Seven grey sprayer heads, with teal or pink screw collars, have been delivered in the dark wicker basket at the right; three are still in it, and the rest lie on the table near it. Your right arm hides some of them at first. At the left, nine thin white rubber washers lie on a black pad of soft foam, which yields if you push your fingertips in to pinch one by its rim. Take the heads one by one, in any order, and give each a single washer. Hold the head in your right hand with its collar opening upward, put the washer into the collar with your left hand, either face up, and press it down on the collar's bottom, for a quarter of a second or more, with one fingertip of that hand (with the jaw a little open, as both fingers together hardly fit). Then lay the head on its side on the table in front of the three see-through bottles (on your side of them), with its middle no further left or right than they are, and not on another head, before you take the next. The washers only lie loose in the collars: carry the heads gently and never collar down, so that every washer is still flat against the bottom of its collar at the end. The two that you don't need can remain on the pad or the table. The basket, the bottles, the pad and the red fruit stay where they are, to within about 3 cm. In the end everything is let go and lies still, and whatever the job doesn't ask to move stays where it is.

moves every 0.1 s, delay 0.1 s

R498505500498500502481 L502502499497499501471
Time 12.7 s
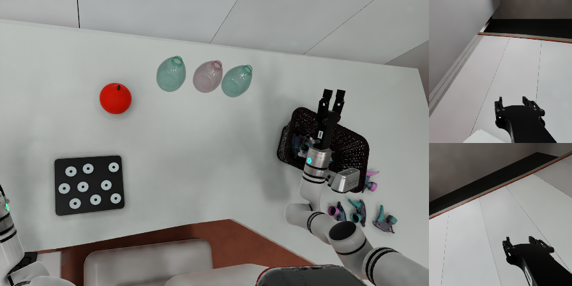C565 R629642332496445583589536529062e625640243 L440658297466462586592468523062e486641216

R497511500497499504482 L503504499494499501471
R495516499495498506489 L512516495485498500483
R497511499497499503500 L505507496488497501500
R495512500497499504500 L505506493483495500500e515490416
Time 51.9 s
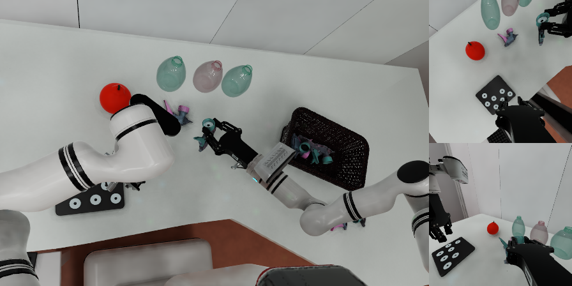C565 R564685319440544567574499567030e641605273 L508690275500600500585500447033e466615249

R512513526485505483490 L471545477500496500500
R510512526485505484490 L476540482500497500500
R510511527485505484490 L485527490
R511510528486505483490 L490517494
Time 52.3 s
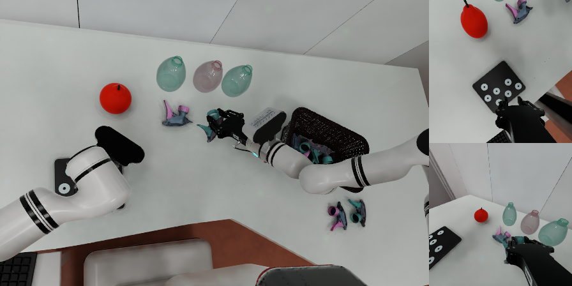C565 R571693329460572558579495561030e626587281 L499706267500600499587500450033e459621235

R508507528487505483490 L496507499
R502505527487504483490 L498502500
R495508524489500483490
R500518517489502485490
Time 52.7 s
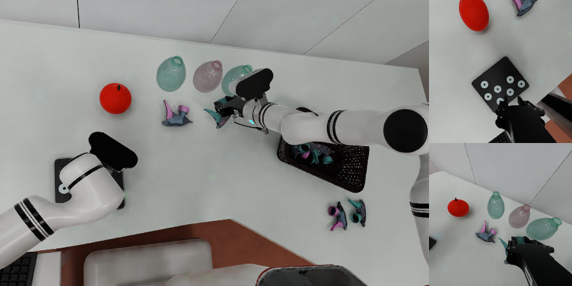C565 R576697342485588545583486554030e599578282 L498708266500600499587500451033e458622233

R503531505492501490490
R501538497496500495490
R504535492497500498490
R501524494e509524499
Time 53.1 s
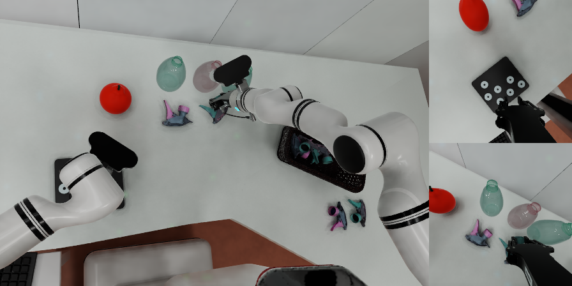C565 R576709344494592539582482555030e592589279 L498708266500600499587500451033e458622233

R502515497
R504512498
R502507498
R502504498
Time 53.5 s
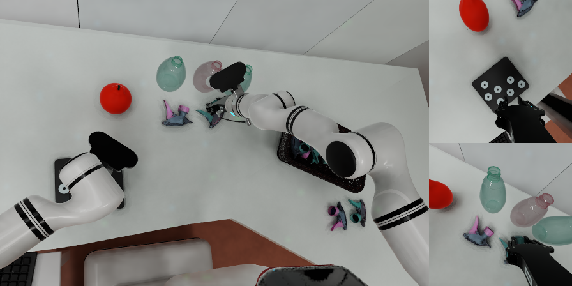C565 R576713344493592539582483555030e594595279 L498708267500600500587500451033e458622233

R502501499
R502501499
R502501499
R502501500
hold
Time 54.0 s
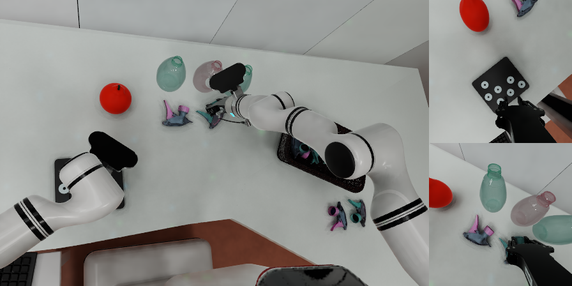C565 R577713344493592539582483555030e594596279 L498708267500600500587500451033e458621233

hold
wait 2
R500500500500500500514
R500500500500500500511
R500500500500500500508
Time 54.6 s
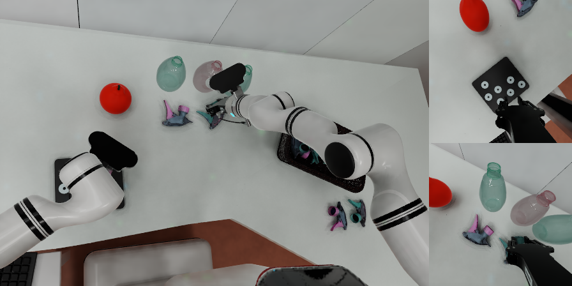C565 R577714344494592539582483555036e594596279 L498708267500600500587500451033e458621233

hold
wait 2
R501493497
R501486495
R509474491500499499500
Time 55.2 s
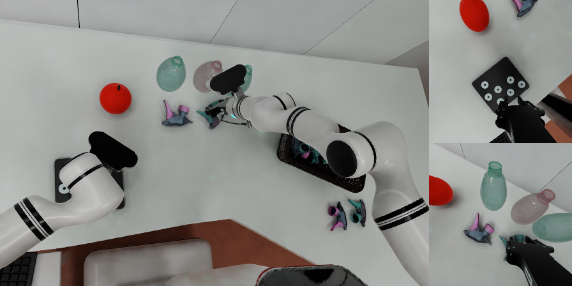C565 R578712341494592538582483555040e594590279 L498708267500600500587500451033e458621233

R516466486500497499500
R533467479498492497500
R547470475498488496500
R556472471498489496500
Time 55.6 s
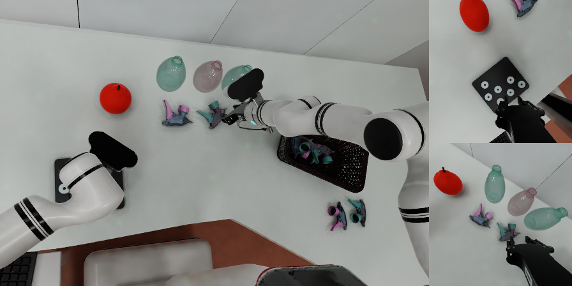C565 R592701331495594534573480566040e601573281 L498708267500600500587500451033e458621233

R554472471498489496500
R555472472497488496500
R556473471497488497500
R558476469497489497500
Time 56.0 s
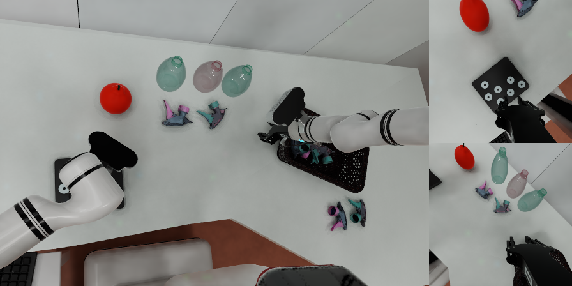C565 R615690317495596528556480580040e621559279 L498708267500600500587500451033e458621233

R558479467497489497500
R558482466497489497500
R560485466497489497500
R563489465497489497500e576499444
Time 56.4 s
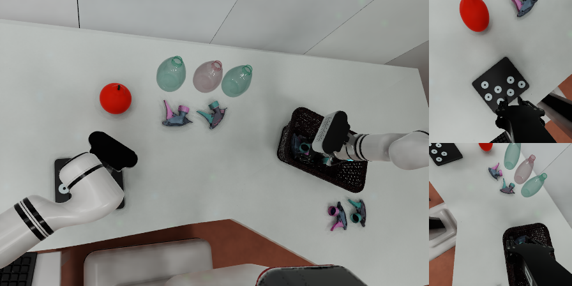C565 R637683303494597522536481591040e646552267 L498708267500600500587500451033e458621233

R567492462496490497500e566504439
R578497457495491495500
R571499455495494496500
R567500455495493497500
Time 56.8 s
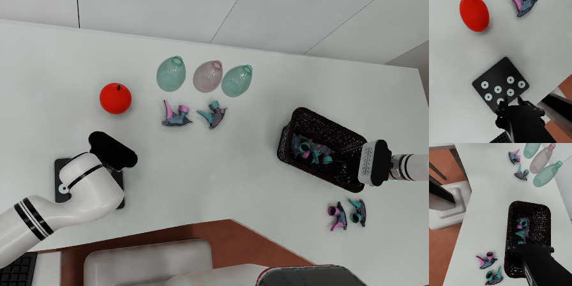C565 R663680289495598517515484598040e667553247 L498708267500600500587500451033e458621233

R565501456495491498500
R565502456495492498500
R562502456495492498500
R557514460495490499500
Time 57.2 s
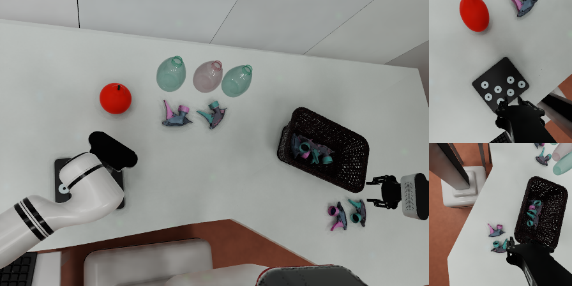C565 R687680275496599511497489599040e673557237 L498708267500600500587500451033e458621233

R552527462495489499500
R532541472496492500500
R516548483497494501500
R502538493498495502500
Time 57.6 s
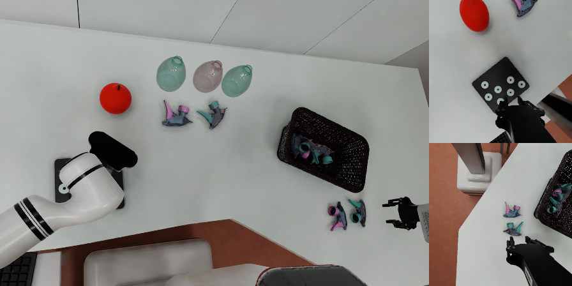C565 R707692263498600505481495598040e678570234 L498708267500600500587500451033e458621233

R499525496
R499511500
R499503501
R499500502
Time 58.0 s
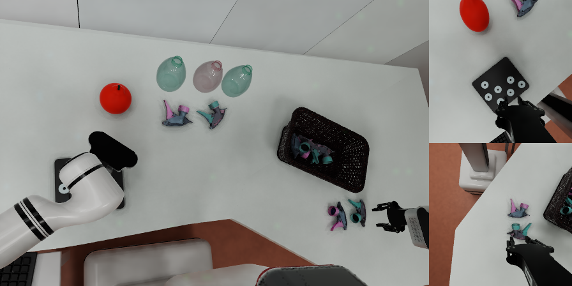C565 R707700261497600503479496598040e678581236 L498708267500600500587500451033e458622233

R499500502
R499500502
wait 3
R495504500501499501500 L501503501
R492508500 L501506503
R486515497501499503500 L504511504
R483520497502499504500 L506515505
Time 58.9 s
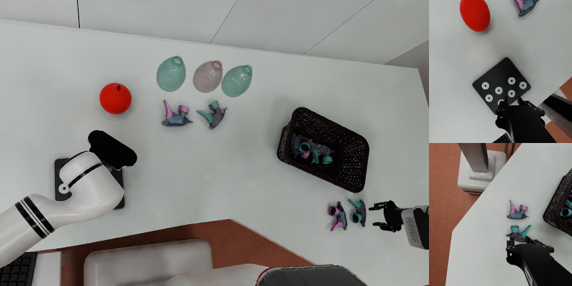C565 R704703262495600505477494597040e678583235 L498711268500600500587500451033e459622233

R488521497 L505515503
R494519498 L504512502
R497517500 L503510500
R498516500 L502509499
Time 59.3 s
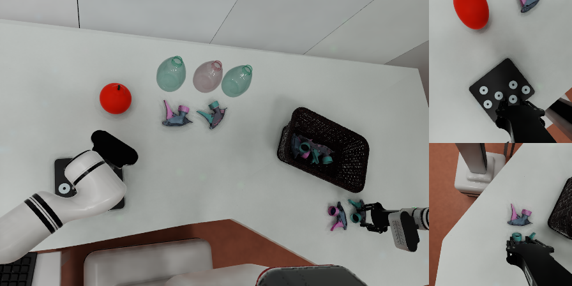C565 R700711261492599506478492597040e678589235 L499716270500600500587500451033e461624234

R500514500 L502505498
R499512500 L502502498
R498507500500500501460 L502501498500500500488
R499502500500500501460 L502501498500500500488
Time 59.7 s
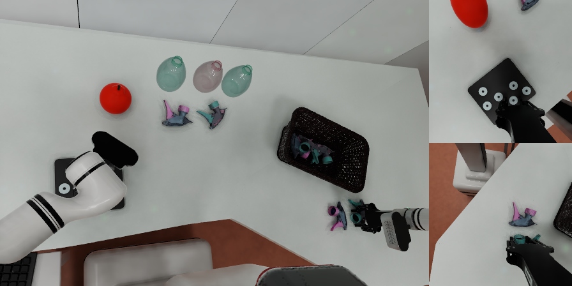C565 R700716261492600506477492597036e677593235 L499717270500600500587500451031e462624234

R500500500500500500469 L501501498500500500493
R500500499500500500469 L501501498
R500500499500500500469
hold
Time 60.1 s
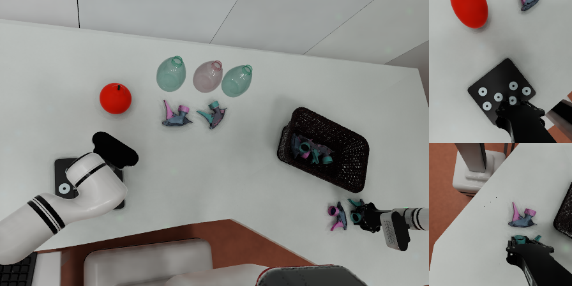C565 R700716261492599507478492597031e677593235 L499717270500600501587501451025e461624234

R501493499 L501494499499500500507
R501486498 L501488499
R504478499 L499477502
R505473499 L497469504
R505462499 L498472505
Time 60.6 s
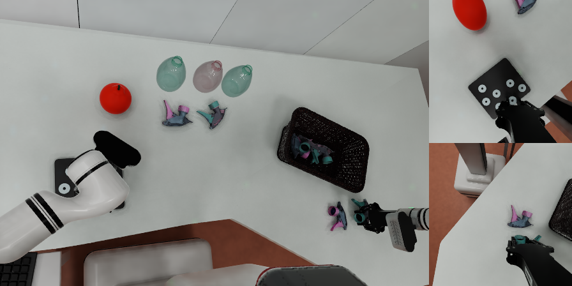C565 R699710261491599506477492597031e678587234 L500711268500600499587499451025e460623235

R504454499 L498478504
R506449500 L498488504
R505447501 L498496504
R504461501 L498499503
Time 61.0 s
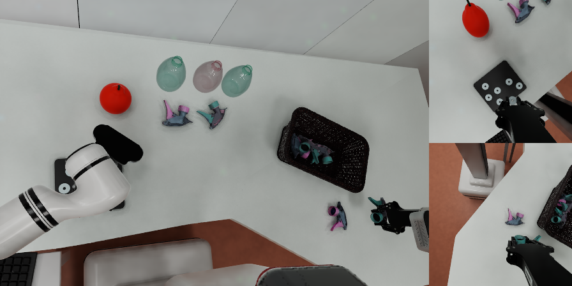C565 R700689261491599506477492597031e678570232 L500704268500600499587500451025e459620236

R503475501 L498499503
R500489500 L499499503
R501496501 L499499503
L499499502
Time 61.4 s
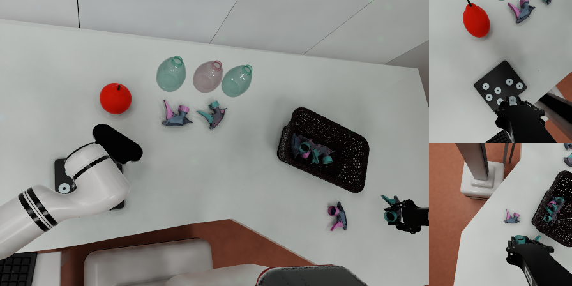C565 R700683261492599506477492597031e677563231 L499704269500600499587500451025e459620237

hold
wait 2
R493499503500501501490 L502498501
R485499504501502502490 L503495502
R467498509502504505490 L507490503
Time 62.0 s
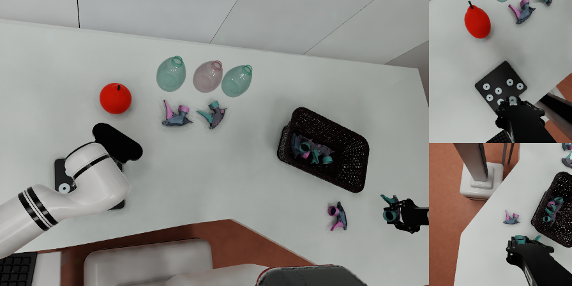C565 R698683261491599507479491597031e677563231 L499703269499600500587500451025e459620237

R454496512503507508490 L510487504
R441495517505508511490 L515481506
R436495518505509513490 L518477507
R433496518505509514490 L524473510
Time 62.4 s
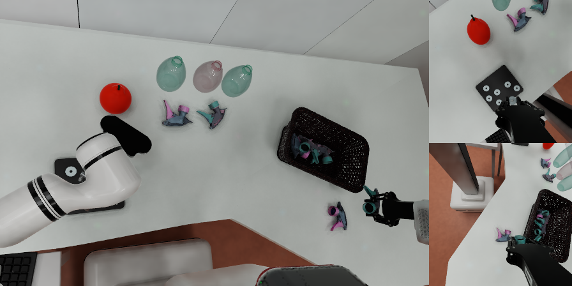C565 R677681267478597514491484598031e676559230 L503696272499600500587501451025e462618243

R433497518505509515490 L526470511
R432498517504509517490e507514487 L528470512
R431499517504509517490e509523485 L528471512
R432503509503508518490 L530472513
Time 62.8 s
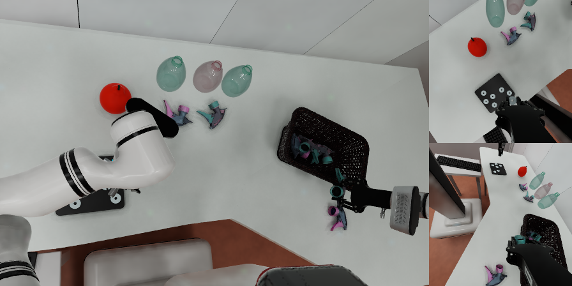C565 R648679277459588525509476597031e677562227 L514684277499600500587500452025e470614253

R430501513503508519490 L531474514
R429500517503508520490 L533476514
R427499518503507521490e505553490 L534477514
R427499518503507521490e500562488 L535480515e530474520
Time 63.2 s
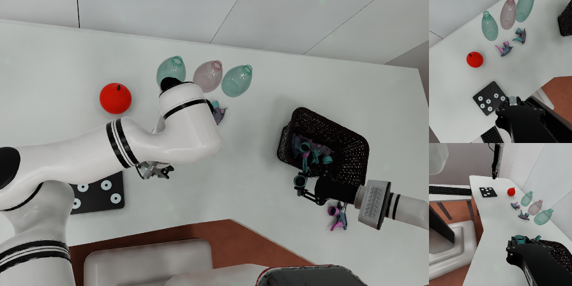C565 R619679284440572535527477594031e679576224 L526673284499600500587500451025e482607263

R427500515503505521490 L536483516e531473518
R426498517503505523490 L536485518
R427498520503505523490 L537488516
R425498519502504524490 L535492514
